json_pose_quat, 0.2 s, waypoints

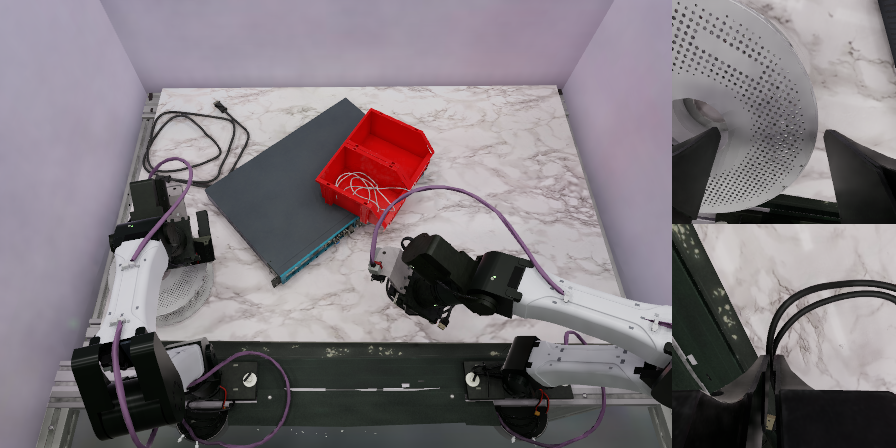R 114 -90 106, 18 49 -85, 92 -38 -2, 6. L 226 355 81, 41 8 -91, 20 -98 0, 86. Camera -164 45 948, 48 0 -88, 0 -100 0
{"right": {"position": [0.114, -0.090, 0.106], "rotation": [0.158, -0.802, -0.533, -0.219], "gripper": 0.006}, "left": {"position": [0.226, 0.355, 0.081], "rotation": [0.021, -0.971, -0.101, -0.215], "gripper": 0.086}}

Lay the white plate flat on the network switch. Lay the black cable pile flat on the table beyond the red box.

{"right": {"position": [0.118, -0.094, 0.107], "rotation": [0.149, -0.809, -0.523, -0.222], "gripper": 0.000}, "left": {"position": [0.236, 0.359, 0.066], "rotation": [0.021, -0.970, -0.101, -0.220]}}
